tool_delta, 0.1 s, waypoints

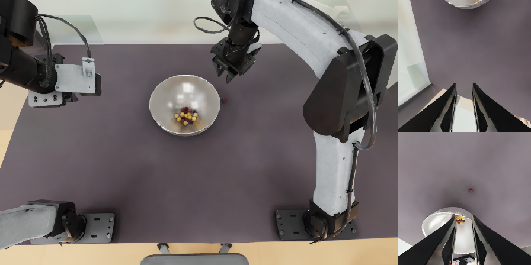R 79 478 425, -13 99 6, 74 14 -66, 30. L -293 408 310, 2 93 37, 9 37 -93, 29. Camera 617, 1 89 45, 100 -1 0

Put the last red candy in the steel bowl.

R529514526501489517499 L501500500500501501501
